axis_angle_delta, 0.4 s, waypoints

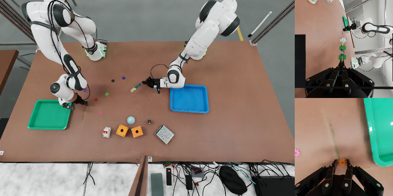R 535 -556 12, 0 -1 -100, -23 -97 0, 38. L 368 -20 107, -18 -93 -31, -28 -25 93, 2. Camera 848 29 1043, -34 -1 -94, 0 100 -1

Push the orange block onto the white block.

right position: -0.1 0.0 0.3; rotation: 0.04 0.59 -0.81 0.6; gripper: 0.0
left position: 0.0 0.0 0.0; gripper: 0.0
